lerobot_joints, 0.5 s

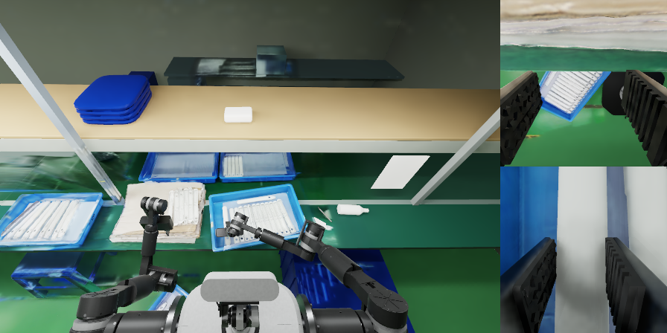R joints -38 104 21 -64 22 76 63, 525 94 58, 46 18 -87, 15 -98 -13, 27. L joints -114 -93 99 -111 -2 136 -13, 477 436 136, -2 0 -100, 2 -100 0, 51. Camera -85 -8 1253, 69 -2 -72, -1 -100 2
{"right_j1.pos": -38.0, "right_j2.pos": 103.6, "right_j3.pos": 20.7, "right_j4.pos": -64.2, "right_j5.pos": 21.8, "right_j6.pos": 76.0, "right_j7.pos": 62.8, "right_grip.pos": 34, "left_j1.pos": -114.4, "left_j2.pos": -93.3, "left_j3.pos": 99.4, "left_j4.pos": -110.6, "left_j5.pos": -2.0, "left_j6.pos": 135.9, "left_j7.pos": -12.6, "left_grip.pos": 63}

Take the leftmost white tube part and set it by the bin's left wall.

{"right_j1.pos": -36.4, "right_j2.pos": 103.4, "right_j3.pos": 21.6, "right_j4.pos": -65.9, "right_j5.pos": 22.9, "right_j6.pos": 78.4, "right_j7.pos": 62.6, "right_grip.pos": 0, "left_j1.pos": -117.6, "left_j2.pos": -94.2, "left_j3.pos": 98.7, "left_j4.pos": -111.5, "left_j5.pos": -1.3, "left_j6.pos": 140.0, "left_j7.pos": -11.9, "left_grip.pos": 63}
